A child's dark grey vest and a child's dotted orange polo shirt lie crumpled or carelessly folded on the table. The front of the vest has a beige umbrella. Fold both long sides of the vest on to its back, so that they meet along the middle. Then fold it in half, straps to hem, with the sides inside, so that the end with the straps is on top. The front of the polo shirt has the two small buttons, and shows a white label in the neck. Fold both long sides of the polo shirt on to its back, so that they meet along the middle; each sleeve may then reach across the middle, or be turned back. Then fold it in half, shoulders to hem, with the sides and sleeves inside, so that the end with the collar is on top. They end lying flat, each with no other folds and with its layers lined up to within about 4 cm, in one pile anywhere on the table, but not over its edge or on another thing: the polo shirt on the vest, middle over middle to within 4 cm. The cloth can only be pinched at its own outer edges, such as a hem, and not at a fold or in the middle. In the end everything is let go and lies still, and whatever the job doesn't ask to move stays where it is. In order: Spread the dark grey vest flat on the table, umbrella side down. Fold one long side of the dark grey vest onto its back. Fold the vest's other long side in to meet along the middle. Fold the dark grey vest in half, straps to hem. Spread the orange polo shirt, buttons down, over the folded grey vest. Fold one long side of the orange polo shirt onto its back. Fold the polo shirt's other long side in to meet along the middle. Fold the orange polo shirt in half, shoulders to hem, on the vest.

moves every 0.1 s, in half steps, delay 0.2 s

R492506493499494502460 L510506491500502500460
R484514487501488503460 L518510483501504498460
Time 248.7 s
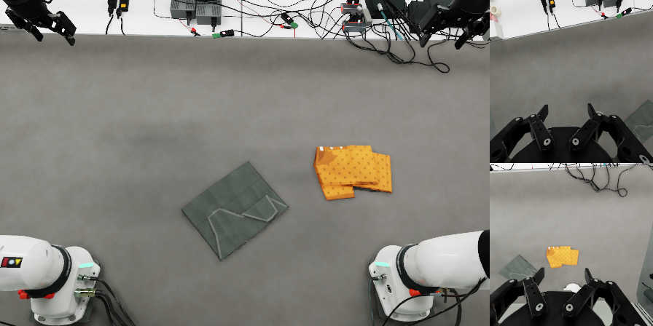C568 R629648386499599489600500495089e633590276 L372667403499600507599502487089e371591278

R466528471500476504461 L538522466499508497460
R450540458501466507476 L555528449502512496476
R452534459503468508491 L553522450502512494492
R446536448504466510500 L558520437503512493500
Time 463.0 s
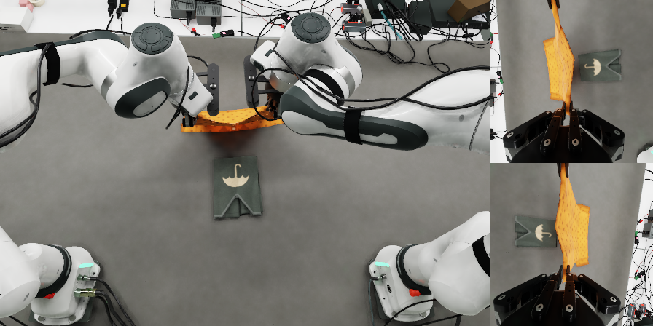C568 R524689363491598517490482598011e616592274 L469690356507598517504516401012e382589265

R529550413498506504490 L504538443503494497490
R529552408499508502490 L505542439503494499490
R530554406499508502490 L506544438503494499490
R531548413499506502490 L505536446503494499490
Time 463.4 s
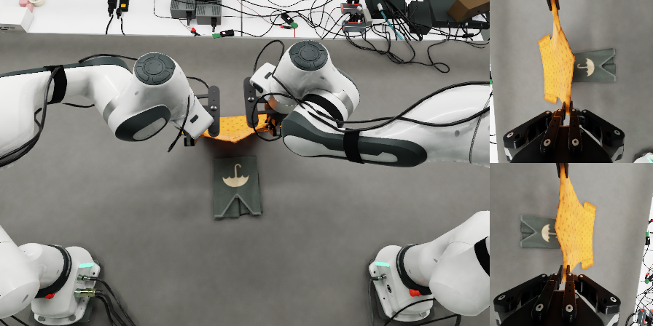C568 R524698354490598516490483598011e617591272 L470699346507598516505516401012e381588263

R532550411501506503490 L506538444
R533552410502506501490 L506540442
R533552410500506500490 L508538443
R532554405 L510542437501496498490
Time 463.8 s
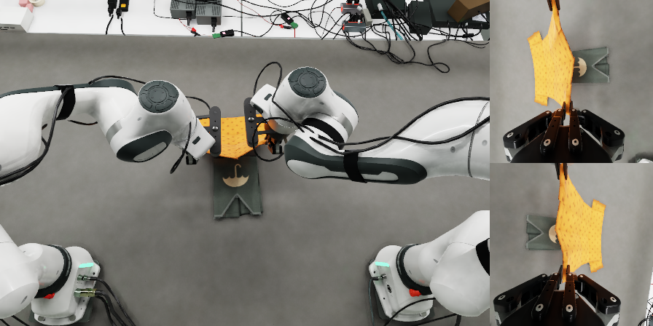C568 R524706344490598515490484598011e618590270 L470707336507599515505515401012e381588261

R532554405498506499490 L511542435
R532556405 L512544434499496497490
R532538427 L512530455
R531542429497504501490 L514534456496496498490
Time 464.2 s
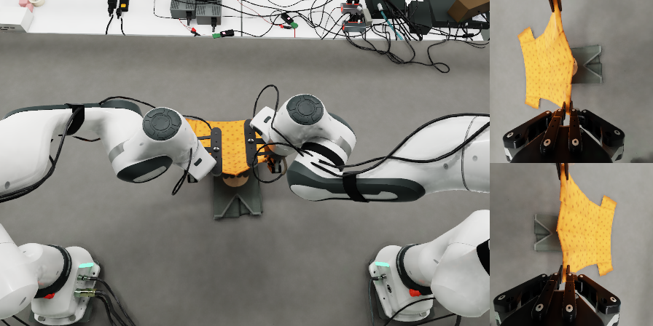C568 R524715333490599513491487599011e618590269 L471715325507599514505514401012e381588260

R531546430496504500490 L516542455496496498490
R530554426496506500490 L520550450494496498490
R527564418491506501490 L524564441491496496490
R525574413489506500490 L527574438488496497490
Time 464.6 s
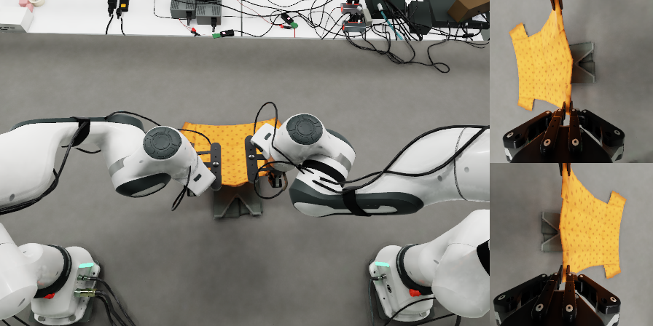C568 R526721325491599511490488599011e617590268 L470721318507599513505513401012e382588260

R521570422489506500490 L529568445486494497490
R520574424487506499490 L530572443484494498490
R519578421486508498490 L530574441482494497490
R520564435487506499490 L530560454486494497490
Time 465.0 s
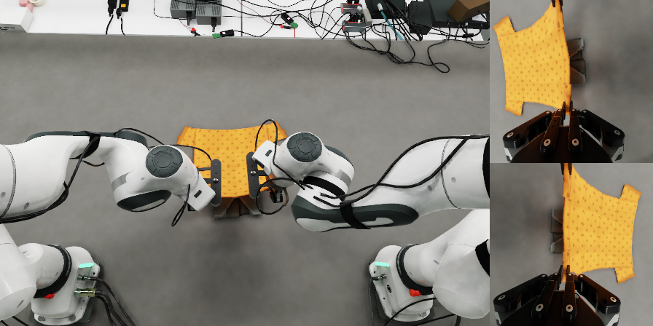C568 R527730315491599506490493599011e614591269 L471730309507599508504508400012e386589262

R520566441490504498490 L528562457488496497490
R520562450494504500490 L528560464490496498490
R521556454 L528556468493494497490
R522554457 L527554472493494497490
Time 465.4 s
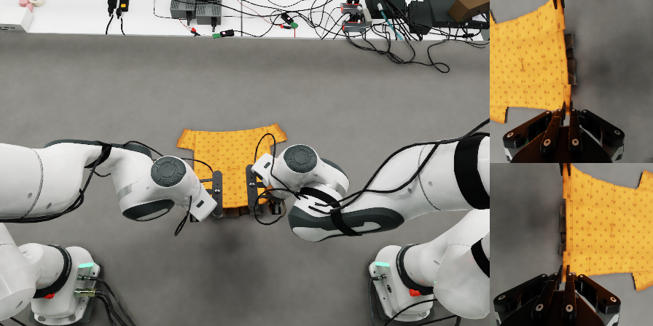C568 R527739308491600501492499600011e609593271 L471739302508600503504503400012e391591266

R520548461 L526550478494494498490
R521542465 L525544482496494498490
R521536470 L525538486498494499490
R522530472 L523532490
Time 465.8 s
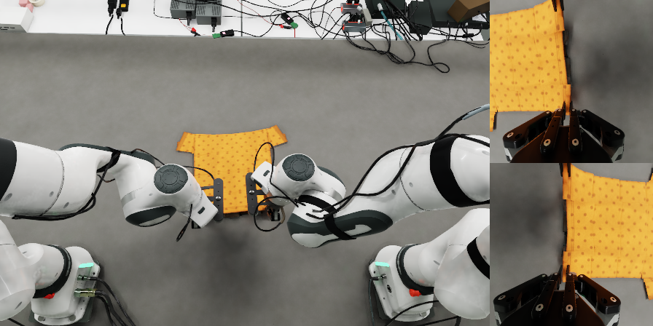C568 R527745305491600499491500600011e605595274 L472745299508600501505500400012e395592269

R522524477 L521526496
R522522477 L520524499
R524520477 L519526501
R524522477 L519528501
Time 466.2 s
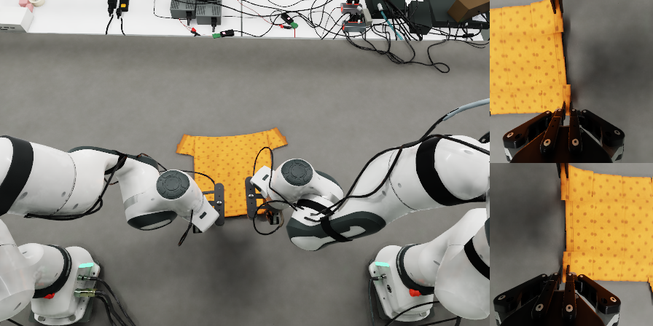C568 R526749303491600499491500600011e602596275 L473748296508600500506500400012e398594271

R524518479 L519524501
R525514482 L518520503
R526510485 L519516506
R527508487 L519512508
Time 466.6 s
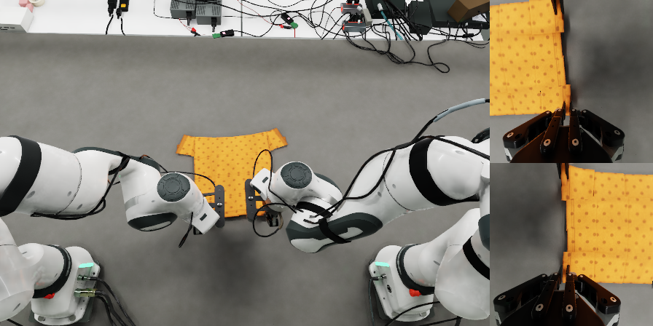C568 R526750302490600498492501600011e601597276 L473750296508600500506500400012e399594271

R526506489 L519512508
R523504490 L519510506
R519502495 L517510505
R512496498 L514506503
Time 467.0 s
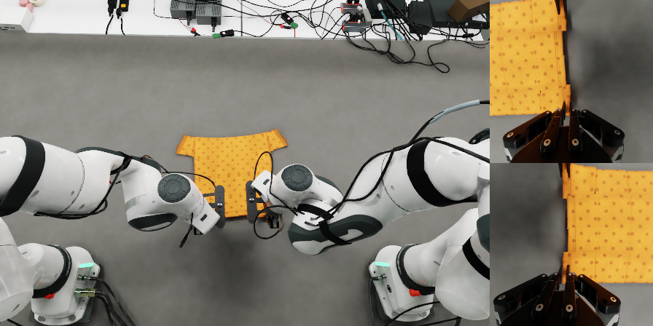C568 R528752300491600499493500600011e601597276 L474751296508600501507500400012e401595272

R506492502 L507504503
R503490503
R501490503 L497496501
R502492501 L496494500
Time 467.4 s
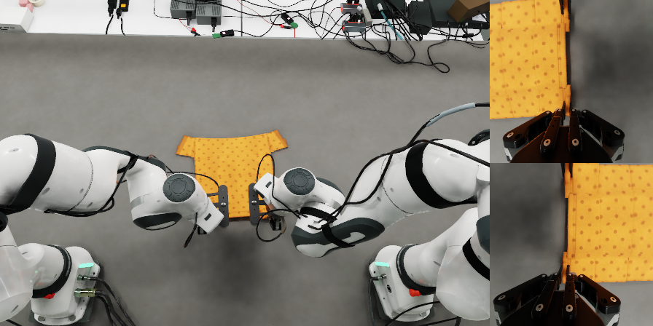C568 R529753300491600500493500600011e601597275 L476752296508600500507500400012e402596273

R503494499 L496494500
R503498499 L496494500
L496494500
L496494500
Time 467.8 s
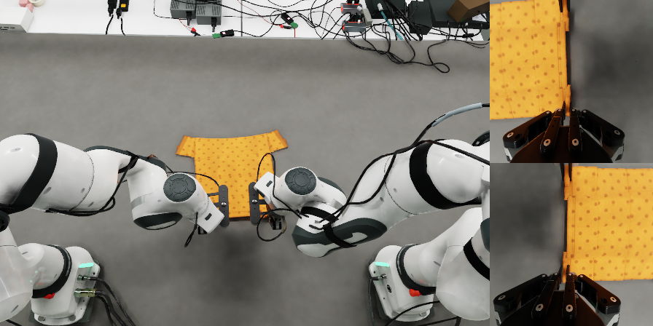C568 R529751300491600500493499600011e602596275 L476752296508600500507500400012e403596273

L496494500
L496494500
L496494500
R500486504 L495480507
R500472511 L495466511
R499436530 L491430529
R496404548 L485402542502502501490
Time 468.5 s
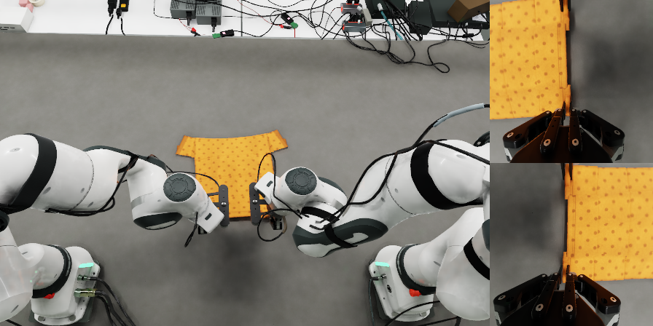C568 R530751300491600500493499600011e604595274 L476751297509600501508500400012e401595273

R492380572506498502490 L481378562506502502490
R491368587509498504490 L482368575512502503490
R489370595514496503490 L483368584514502503490
R491376602518496503490 L484374586516502504490
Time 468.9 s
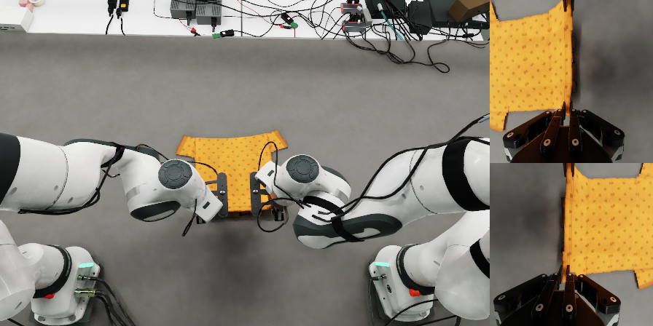C568 R530737309492600503495497600011e611592270 L475737307509599505508504400012e393592268

R490384610516496502490 L483382595515504506490
R488390614514496502490 L484388604513504505490
R488394620509496499490 L483392612509504506490
R485396626506494500490 L485396617505504504490
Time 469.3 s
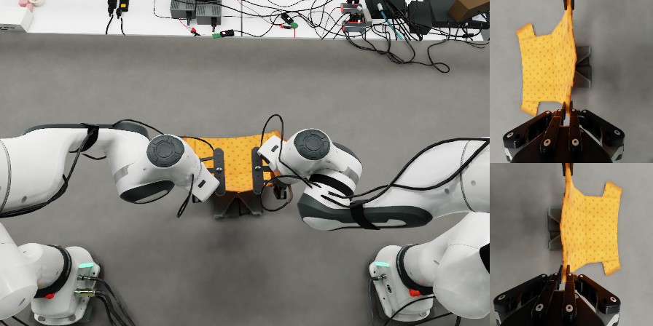C568 R529719323490599512495488599011e621589265 L473719320509599514509513401012e383589261

R482398629503494499490 L485398617502504505490
R481400631503494499490 L487400618500504504490
R480400628503494499490 L490400615500504504490
R476404628500494500490 L493400614498504504490
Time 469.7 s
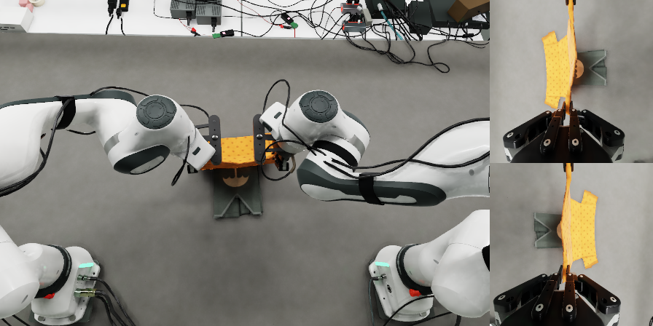C568 R530703340491598516496484599011e623589265 L471703338509598518509517402012e379588259

R473408629503492499490 L495402613500504504490
R469412634503492499490 L496404615500504504490
R466416637504492500490 L502408617502506505490
R465418639509494499490 L504412623507506505490
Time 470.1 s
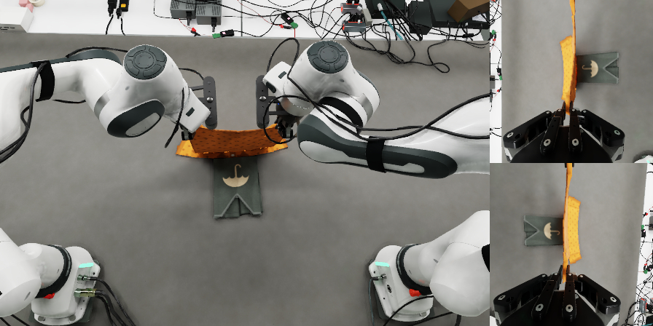C568 R530686356490598519496481598011e623589267 L468686355509597521510520403012e379588261

R464420641512494498490 L506418628509506506490
R464418641513492499490 L507420630509504506490
R464418641513492499490 L507422630510504508490
R463416643513492499490 L508420633510504508490
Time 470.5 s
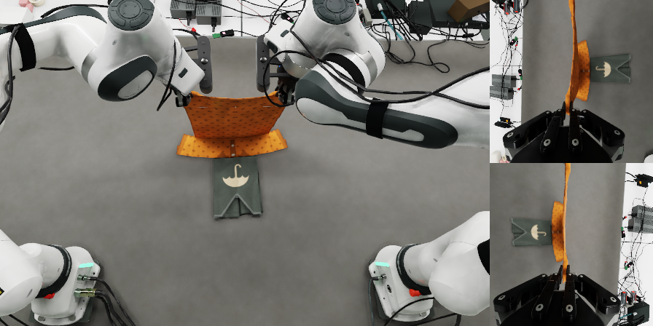C568 R529670374489596525497474597011e620590272 L466670371509596528510527404012e380588264

R466434635512492496490 L510436625508504507490
R465450628510492496490 L511452617506506507490
R465466622510492497490 L510466612506506507490
R465482622510492497490 L509484611506506507490
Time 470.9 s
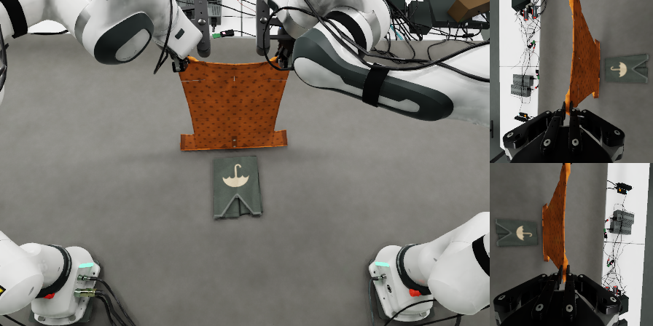C568 R528656390489594533497467594011e615593278 L465656387508593535510535407012e383590270

R467492625510492497490 L508494613506504507490
R468500627510492497490 L507500615506504507490
R469506602508492497490 L511506591504504506490
R471508603508492497490 L512508593505504504490
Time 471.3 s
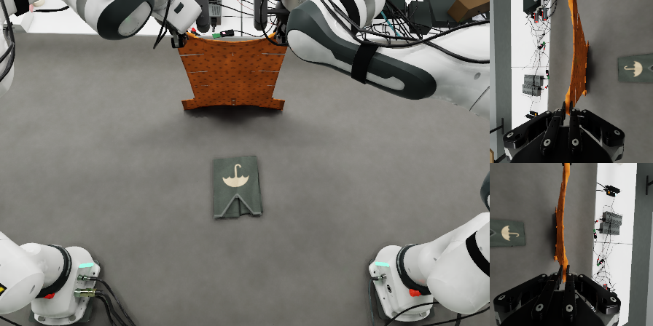C568 R526651404489592538497461592011e610596285 L464651401507591541509540409012e386592277

R470506606510492497490 L512506598507506505490
R471504613510492497490 L510504608507506505490
R474506602510492497490 L510504597507506505490
R476510585508492497490 L512508583506506502490
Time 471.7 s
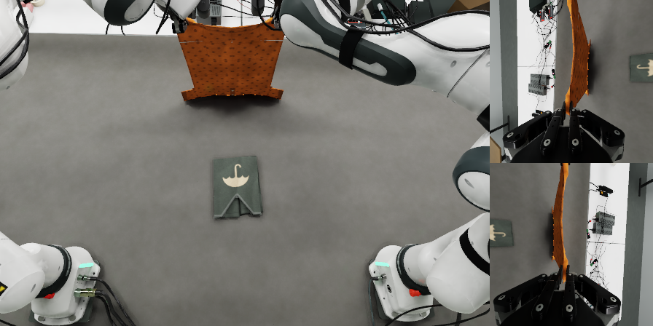C568 R525650416489590542498457590011e606601292 L463650412506590544509544410012e389595284

R477516540502492496490 L517516537501506503490
R480518501497490497490 L520518499497506503490
R486524471494490498490 L519522469495506502490
R487528452493490497490 L519526449492506503490
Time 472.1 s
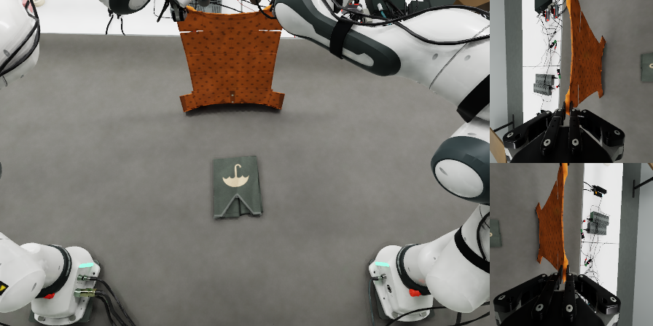C568 R524649422489589545498455589011e603604296 L463649419505589546509545411012e391597288

R493534437490492498490 L514534434488504502490
R495538433490492498490 L508536428488502502490
R498536441490494498490 L503534434488502502490
R498536447491496501490 L503532441489500500490
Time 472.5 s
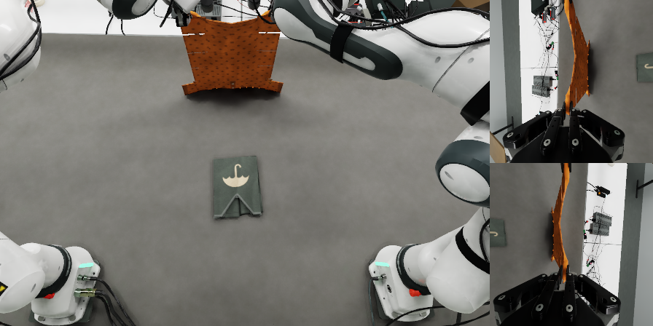C568 R523651417489590542495457590011e604602294 L466651414506589544507544410012e391596286

R496534457491496501490 L502530447489500500490
R494534463493496501490 L504530452489500500490
R491532468493496501490 L505528457490500498490
R488530471495496502490 L506528459490500498490
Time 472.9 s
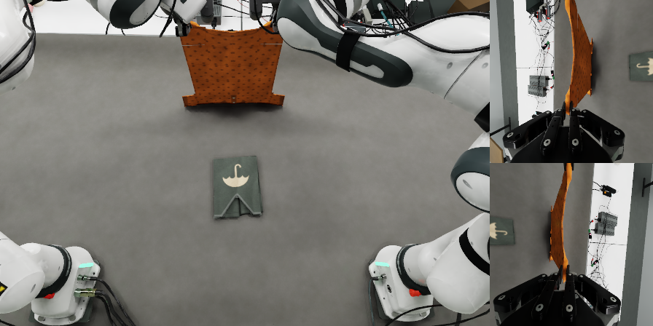C568 R525653410490591540495460591011e607600290 L465653408505590542506542409012e389595283

R488526478495496502490 L507524466492500499490
R487524479497496503490 L507522466490500498490
R487524479497496503490 L509522467490500498490
R486524481497496503490 L509522467491500496490
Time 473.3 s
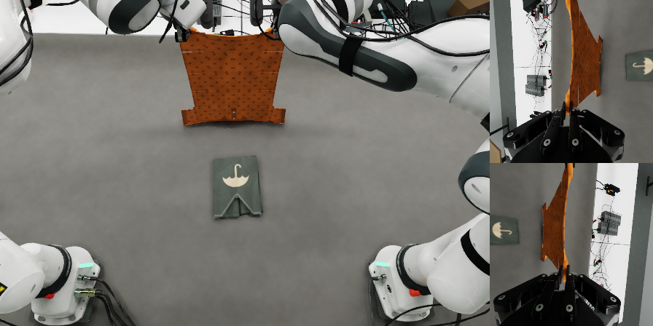C568 R525654407491592538494461592011e608598289 L465654405505591541506541409012e389594281

R484522485 L508522469491500496490
R484518491 L509520473493500497490
R483518495 L509516478493502497490
R482516497 L510516480493502497490
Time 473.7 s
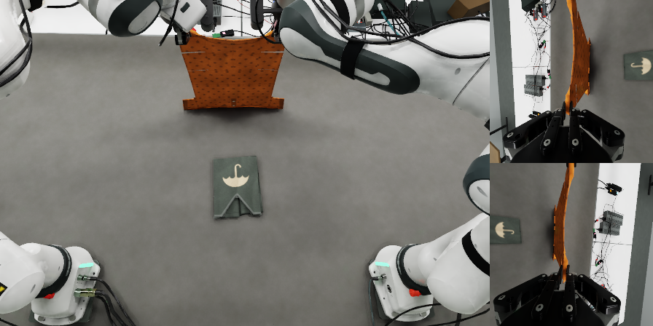C568 R525655405491592537494462592011e608598288 L465655403505591541507540409012e388593280

R482516497 L510516480493502497490
R484516498 L509516482493502497490
R488512502 L509514484494502498490
R492508503 L505508489
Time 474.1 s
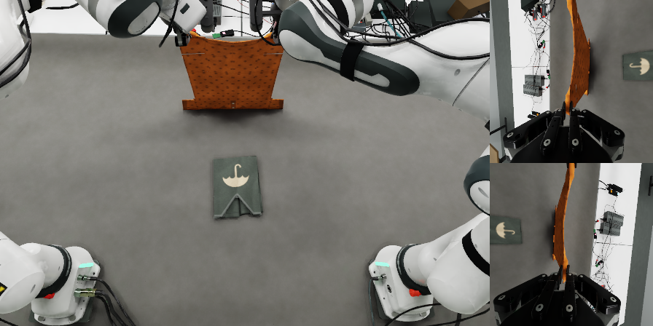C568 R524656404490592537493462592011e608598287 L465656402505592539507539408012e388593280

R496502505 L502504494
R497500503
R497500503
R495500502
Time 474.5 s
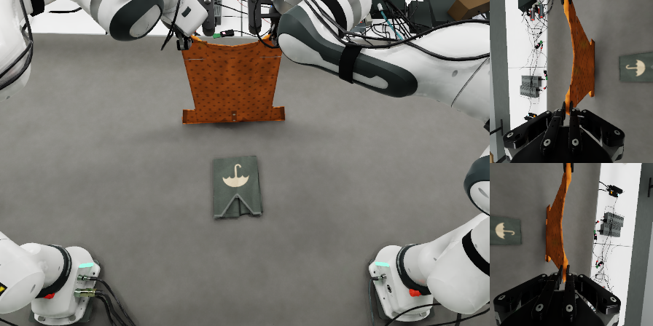C568 R524657405490592537493462592011e608598287 L466657401506592538507537408012e388593280

R495500502
R497500503
R497500503
R498500504
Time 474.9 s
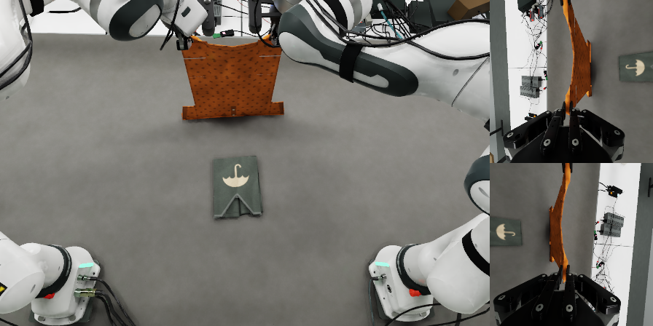C568 R524657404489592537494463593011e609598287 L466657401506592538506538408012e388593280

R498500504
R498500504
R498500504
R497500503
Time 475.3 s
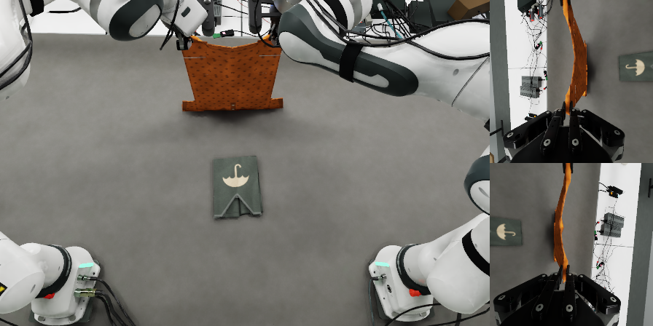C568 R524657404489592537493463593011e609598288 L466657401506592538506538408012e388593280

R497498503
R497498503
hold
hold
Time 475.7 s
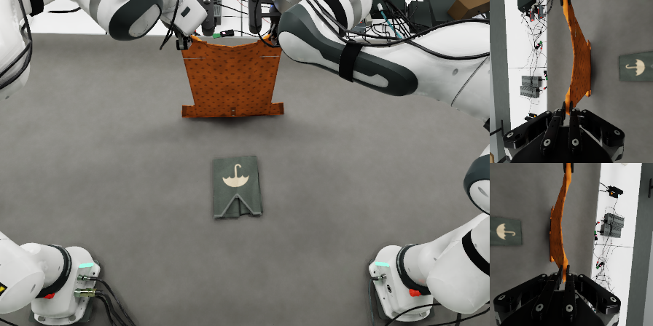C568 R523657405489592537493462592011e608598288 L466657401506592538506538408012e388593280

hold
hold
hold
hold
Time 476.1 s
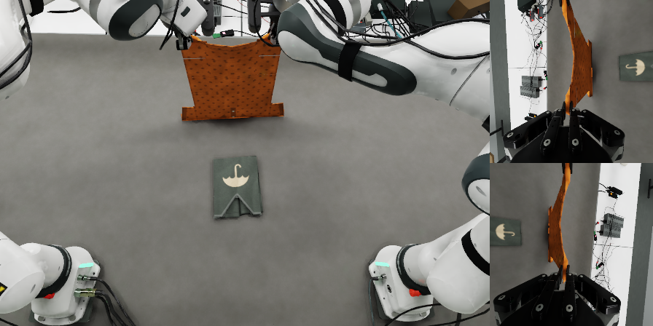C568 R523657405489592537493462592011e608598288 L466657401506592538506538408012e388593280

hold
hold
hold
hold
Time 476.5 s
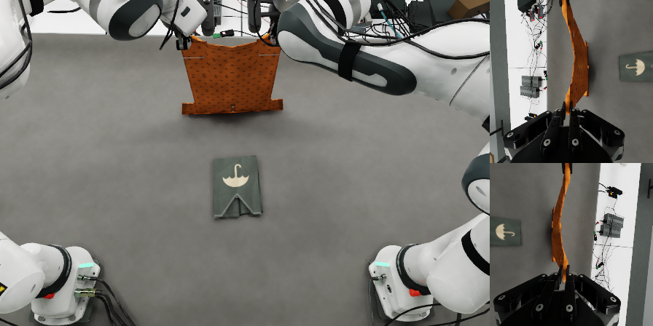C568 R523657405489592537493462592011e608598288 L466657401506592538506538408012e388593280

hold
hold
hold
hold
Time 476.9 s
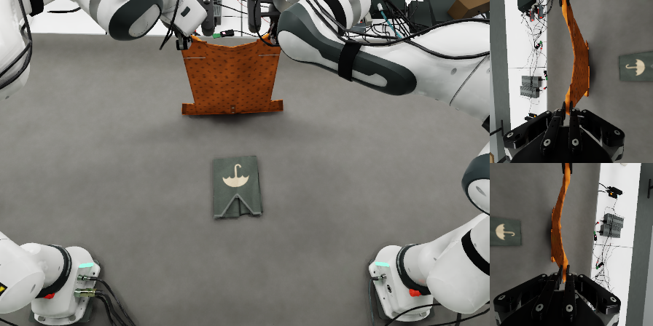C568 R523657405489592537493462592011e608598288 L466657401506592538506538408012e388593280

hold
hold
hold
hold
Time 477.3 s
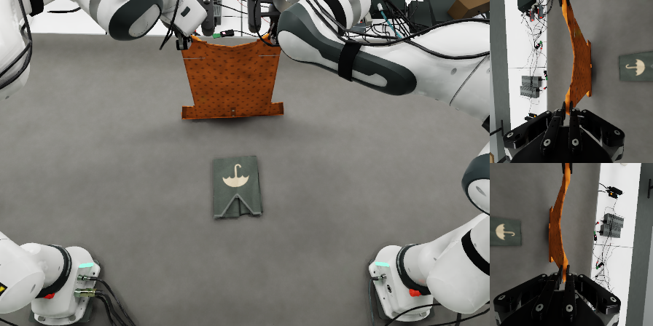C568 R523657405489592537493462592011e608598288 L466657401506592538506538408012e388593280

hold
hold
hold
hold
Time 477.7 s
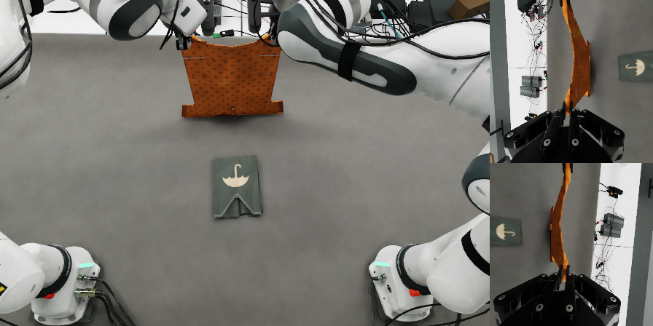C568 R523657405489592537493463592011e608598288 L466657401506592538506538408012e388593280

hold
hold
hold
hold
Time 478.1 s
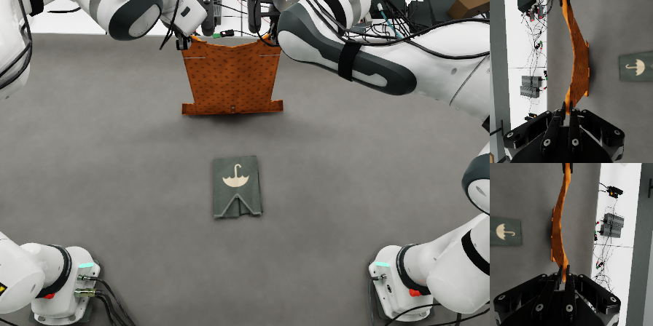C568 R523657405489592537493463592011e608598288 L466657401506592538506538408012e388593280

hold
hold
hold
hold
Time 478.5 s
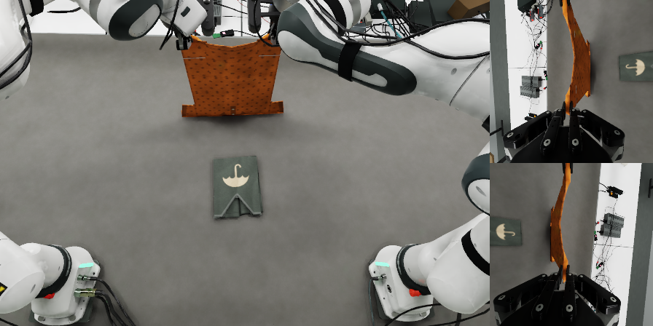C568 R523657405489592537493463592011e608598288 L466657401506592538506538408012e388593280

hold
hold
hold
hold
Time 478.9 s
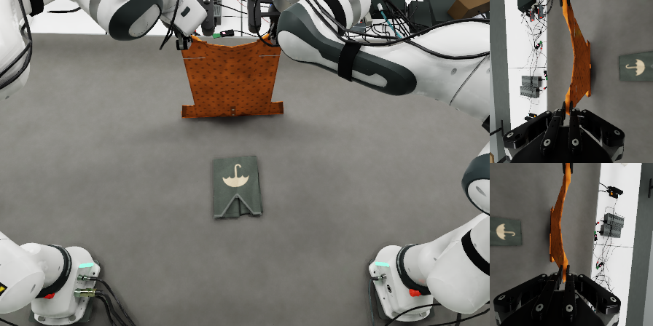C568 R523657405489592537493463592011e608598288 L466657401506592538506538408012e388593280

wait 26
R500498517502500501490 L500496517504500502490
R500494532506500500490 L497492533506500500490
R496488563513500501490 L496486563514500502490
R492486589519500501490 L493480590521500502490
R486486609523498501490 L490480604523500503490
R483490622528498501490 L489480612524498505490
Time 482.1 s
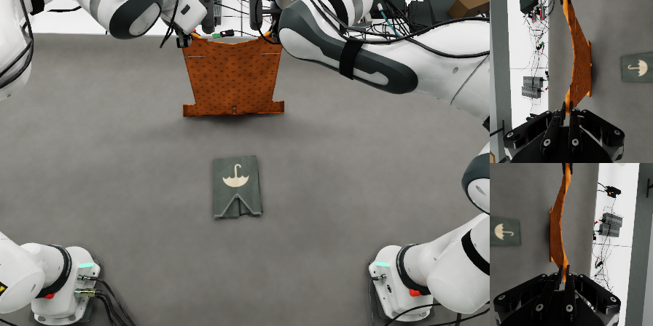C568 R524655407488592538494461592011e608598289 L466656404507591540507540408012e389594281

R483492631529498497490 L487478616526498506490
R484490634531498498490 L491476617527498507490
R487492607525498497490 L494480588522500505490
R488502588519498497490 L496492568516498504490
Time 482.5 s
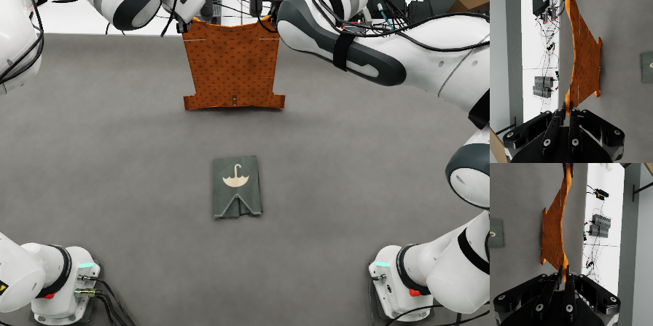C568 R523653421486587548496452587011e605602294 L465654420507586550506550414012e391597287

R490512572515498495490 L496500552511498505490
R493528532504498495490 L496518516500498504490
R496546498496498494490 L497534481492498503490
R500554474490498494490 L500542459486500503490
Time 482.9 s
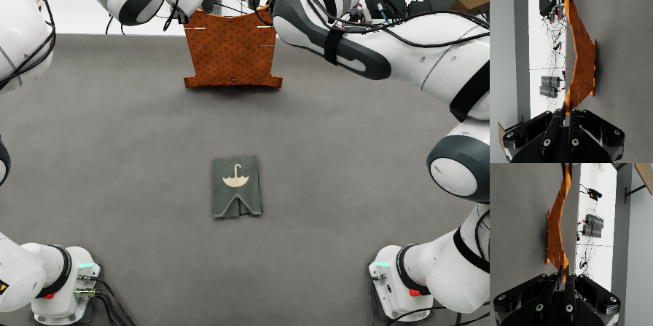C568 R522654428486585551496448586011e602605298 L465655426506584553506553415012e393599291

R501560449484498496490 L499548433480500501490
R503562430480498496490 L500550416476500501490
R505560418477498497490 L495548405476500501490
R510550402477498499490 L492536393476500501490
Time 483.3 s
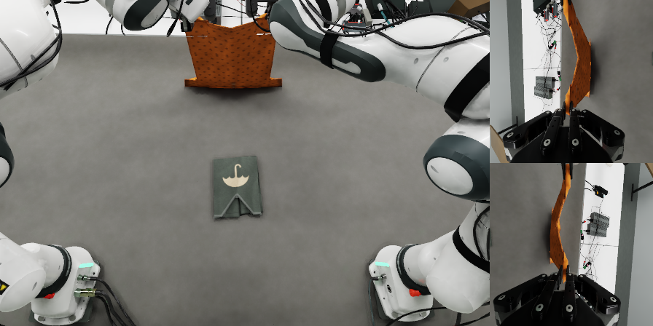C568 R521661424489588545494454589011e602605298 L467662421507588546506546411012e393599291

R513538395477500499490 L487524384478500502490
R514530396478500500490 L483514383480500502490
R516524392480500501490 L482506380480500502490
R515522389480500501490 L481506378480498501490
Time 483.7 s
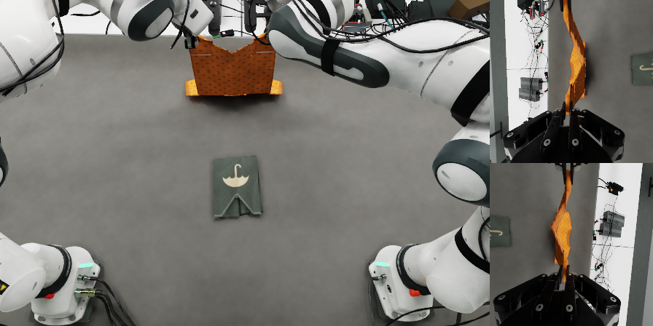C568 R522667412490593535493465593011e604603294 L469669409507593536506536407012e392598288

R515522394483500500490 L481504382482498501490
R515524394483502500490 L481510382482498501490
R513528393483502500490 L482514380484498502490
R513526410487504501490 L482512396487498501490
